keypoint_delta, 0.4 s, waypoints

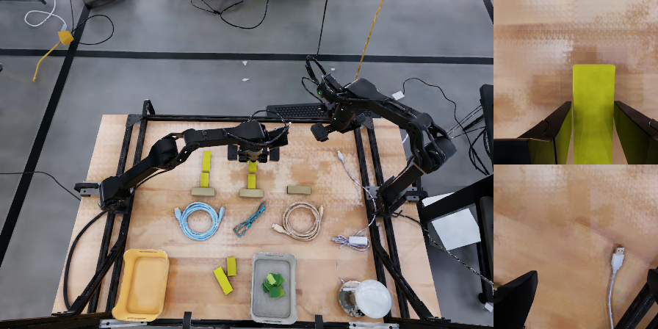R 306 906 519, 0 100 1, 90 -1 43, 80. L 30 1003 476, 0 98 20, 100 1 -1, 27. Camera 1043, 1 91 41, 100 -1 0

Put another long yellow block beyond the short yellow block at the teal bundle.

R500500500 L499521500490499500516500501
